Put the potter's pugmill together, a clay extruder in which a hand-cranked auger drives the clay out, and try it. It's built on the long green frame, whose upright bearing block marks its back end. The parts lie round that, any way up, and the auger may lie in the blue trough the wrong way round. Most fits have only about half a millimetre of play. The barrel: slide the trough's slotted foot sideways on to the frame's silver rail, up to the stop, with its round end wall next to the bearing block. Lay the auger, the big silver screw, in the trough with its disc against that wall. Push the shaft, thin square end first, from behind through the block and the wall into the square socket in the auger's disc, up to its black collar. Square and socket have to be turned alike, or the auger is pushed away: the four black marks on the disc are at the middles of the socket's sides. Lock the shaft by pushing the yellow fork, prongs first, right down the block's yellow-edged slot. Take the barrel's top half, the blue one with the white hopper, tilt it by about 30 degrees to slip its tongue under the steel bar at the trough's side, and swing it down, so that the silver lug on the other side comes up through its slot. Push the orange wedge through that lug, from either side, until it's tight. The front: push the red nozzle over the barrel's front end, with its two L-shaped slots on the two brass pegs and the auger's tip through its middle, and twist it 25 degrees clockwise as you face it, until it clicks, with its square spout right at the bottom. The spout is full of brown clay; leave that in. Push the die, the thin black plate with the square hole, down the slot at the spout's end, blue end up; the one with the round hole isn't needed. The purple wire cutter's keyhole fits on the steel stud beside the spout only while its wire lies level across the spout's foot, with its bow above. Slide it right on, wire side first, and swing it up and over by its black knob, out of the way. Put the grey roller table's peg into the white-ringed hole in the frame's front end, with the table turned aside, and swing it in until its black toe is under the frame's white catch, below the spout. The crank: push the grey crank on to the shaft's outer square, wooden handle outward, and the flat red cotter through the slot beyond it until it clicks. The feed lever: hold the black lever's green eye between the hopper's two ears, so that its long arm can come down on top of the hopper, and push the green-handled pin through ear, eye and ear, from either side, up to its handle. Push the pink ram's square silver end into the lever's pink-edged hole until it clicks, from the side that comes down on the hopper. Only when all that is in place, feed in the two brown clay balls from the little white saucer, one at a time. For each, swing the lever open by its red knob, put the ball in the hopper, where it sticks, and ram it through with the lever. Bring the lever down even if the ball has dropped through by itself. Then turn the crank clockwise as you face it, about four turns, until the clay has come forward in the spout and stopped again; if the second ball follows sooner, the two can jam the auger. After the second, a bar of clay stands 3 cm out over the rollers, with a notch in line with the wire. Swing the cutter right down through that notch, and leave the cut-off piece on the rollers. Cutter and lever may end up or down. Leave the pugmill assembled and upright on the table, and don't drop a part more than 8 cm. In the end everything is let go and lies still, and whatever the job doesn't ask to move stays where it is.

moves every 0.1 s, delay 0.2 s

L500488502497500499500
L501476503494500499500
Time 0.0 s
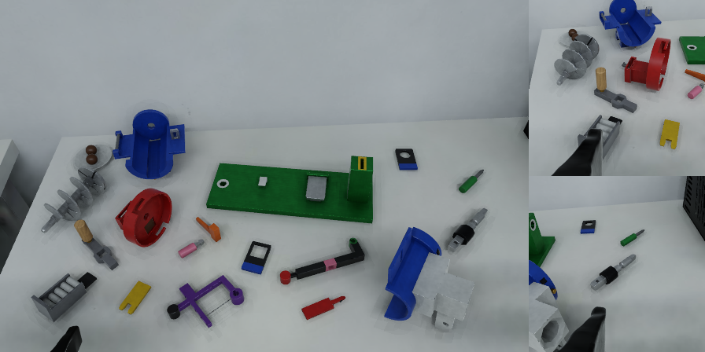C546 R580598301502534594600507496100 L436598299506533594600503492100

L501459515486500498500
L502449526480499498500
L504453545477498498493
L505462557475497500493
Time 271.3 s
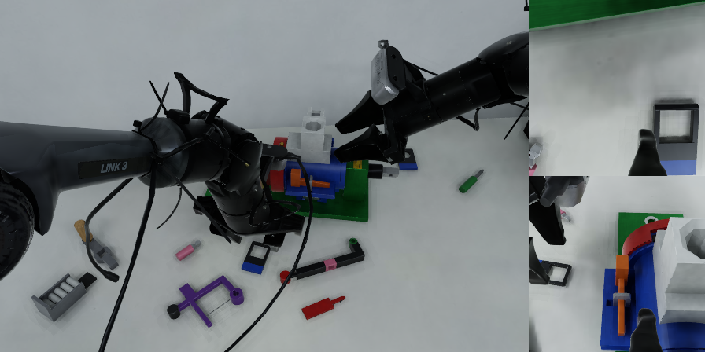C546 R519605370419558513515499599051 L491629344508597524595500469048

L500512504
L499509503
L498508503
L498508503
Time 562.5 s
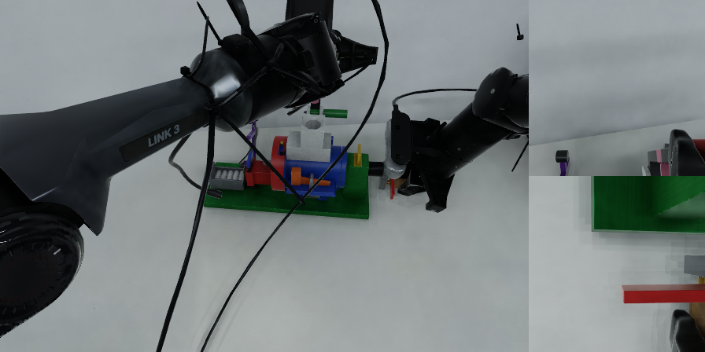C546 R546630370470591529515474596015 L512577380512548587599500486014

L496513474493500501500
L498518473492499501500
L497524472490499501500
L497519478492499500500
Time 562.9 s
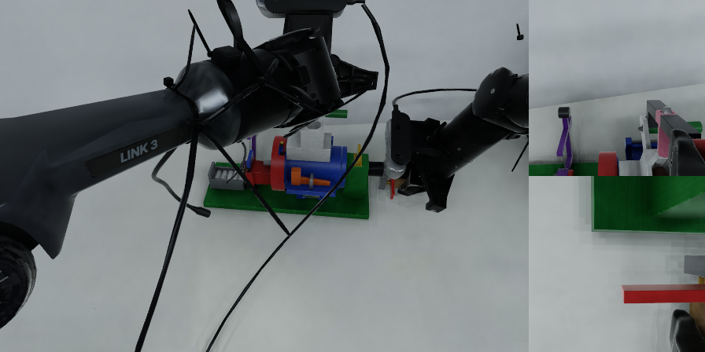C546 R546630370470591529515474596015 L511581371512555583599501485014

L498522480492499500500
L498523483492499500500
L498524484492499500500
L499522488493499500500
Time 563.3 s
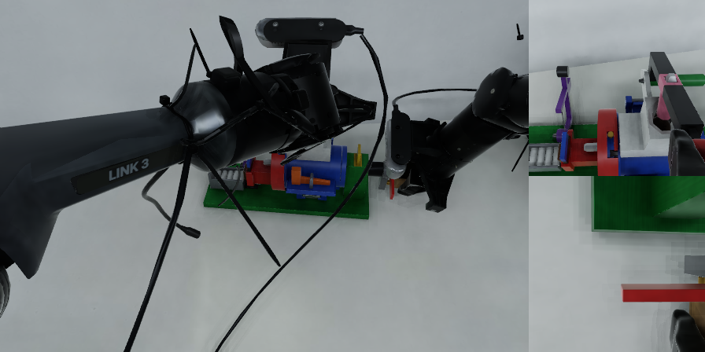C546 R546630370470591529515474596015 L510588364511562578599501486014

L500518492495499500500
L500514494496499500500
L500514495496500500500
L500515495496500500500
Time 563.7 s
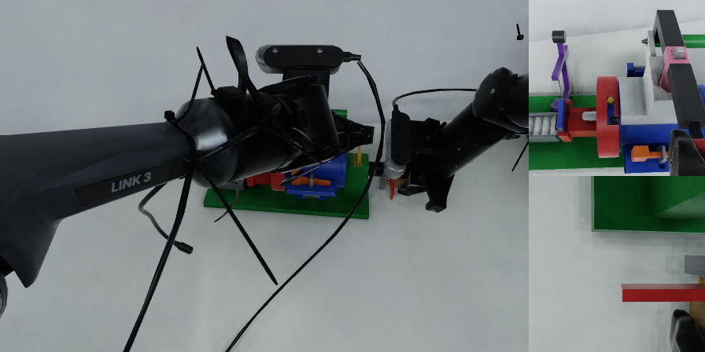C546 R546630370470591529515474596015 L509594360510567574599501486014

L501513496496500500500
L501512497497499500500
L501511498497499500500
L501511498497500500500
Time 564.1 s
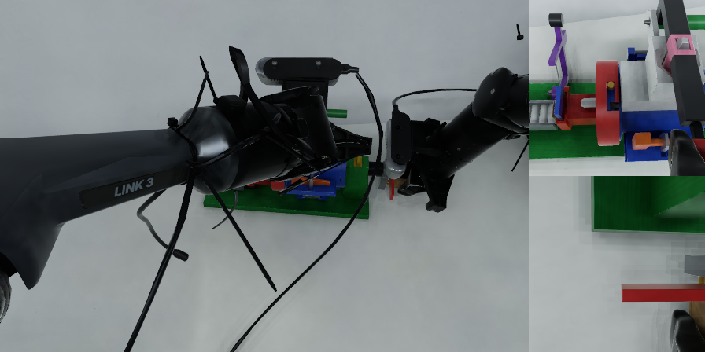C546 R546630370470591529515474596015 L509597359509569572599501486014

L501509499
L501506499
L501505499
L502505499
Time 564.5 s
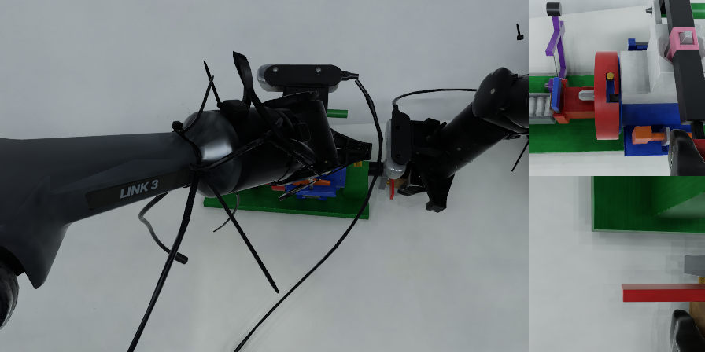C546 R546630370470591529515474596015 L509599358509570570599501486014

L502505499
L502505499
L501505499
L501504500
L501504500
L501504500
L501503500
L500503500
L500503500
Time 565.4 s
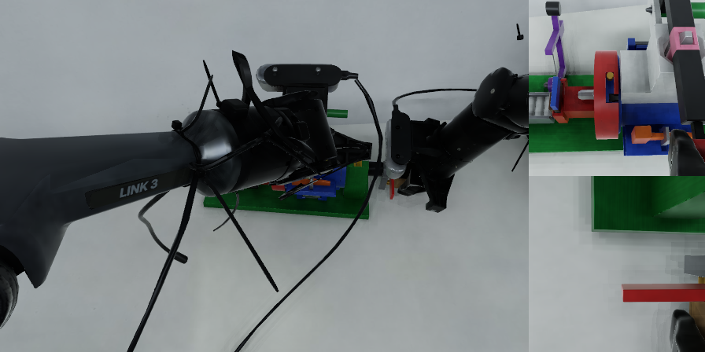C546 R546630370470591529515474596015 L509599358510571570599500486014

L500503500
L500503500
L500503500
L500503500
L500502500
L500502500
L500502500
hold
L500502499
L500502500
hold
R500500496
R500501492
R499500484 L500502499
R498497480
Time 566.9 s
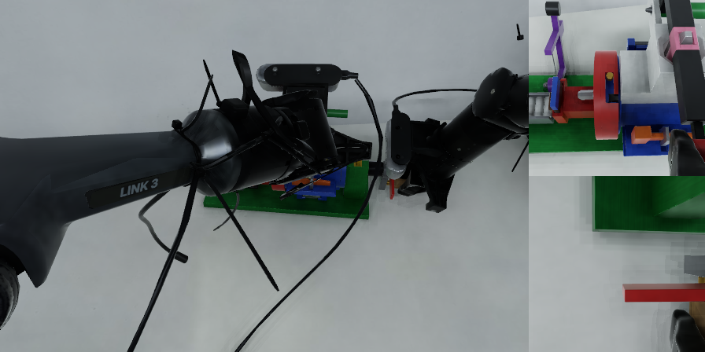C546 R546630370470591529515475596015 L509599358510571570599500486014

R497491478 L500502500
R497485477 L500502500
R498478482 L500502500
R499474488
